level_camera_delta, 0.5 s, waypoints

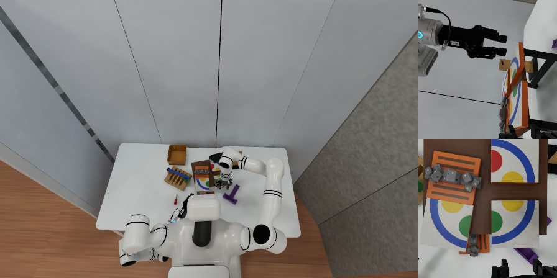R 77 1207 480, 0 100 0, 98 0 19, 40. L -100 1245 435, 45 0 89, 17 98 -8, 27. Camera 1384, 0 83 55, 100 1 0

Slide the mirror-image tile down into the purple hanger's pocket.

R500500500500500500499 L503502498508497517501
